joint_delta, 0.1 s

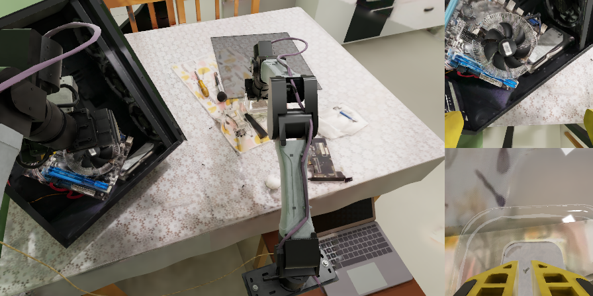R joints -14 143 120 -38 0 0, 576 -352 35, 47 -12 -87, -25 -97 0, 9. L joints -16 77 98 -82 -7 -15, 276 145 315, 49 -2 -87, 0 -100 2, 94. Camera -124 -5 719, 59 -18 -78, -30 -95 -1

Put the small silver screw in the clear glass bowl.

R500500500500500500510
